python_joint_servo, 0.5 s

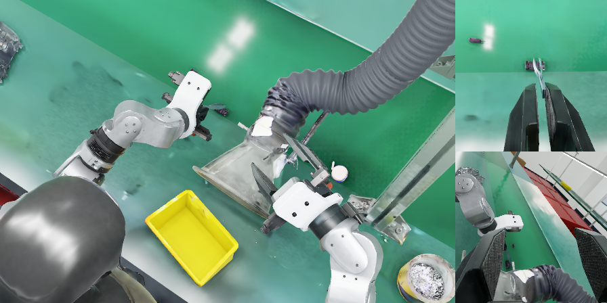R joints -42 -89 20 -7 71 -14 47, 291 -102 344, 37 93 -2, 79 -30 53, 56. L joints -55 21 -9 7 -69 68 56, 413 107 104, 73 2 -68, 1 -100 -2, 5. Camera 14 -213 964, 36 24 -90, 55 -83 0
right.servo_j([-0.741, -1.547, 0.357, -0.126, 1.247, -0.247, 0.828])
right.gripper.move(0.056)
left.servo_j([-0.957, 0.375, -0.150, 0.122, -1.212, 1.187, 0.969])
left.gripper.move(0.005)

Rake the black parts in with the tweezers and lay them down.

left.servo_j([-0.932, 0.369, -0.135, 0.092, -1.235, 1.200, 0.999])
left.gripper.move(0.000)
